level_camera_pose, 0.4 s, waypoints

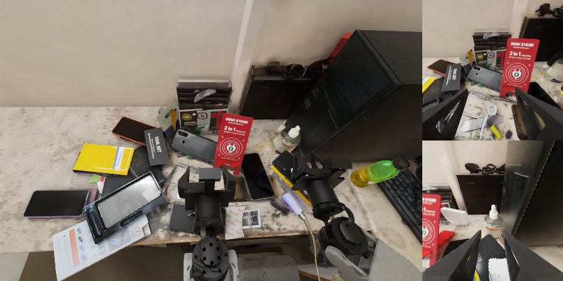R 289 446 202, 1 22 97, 100 1 -1, 41. L 14 455 159, -3 36 93, 100 1 3, 89. Camera 586, 5 88 48, 100 -6 0
R572612301501522597600501499041 L503614290497536593600501503089

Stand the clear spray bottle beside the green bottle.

R573616314500522597600501499040
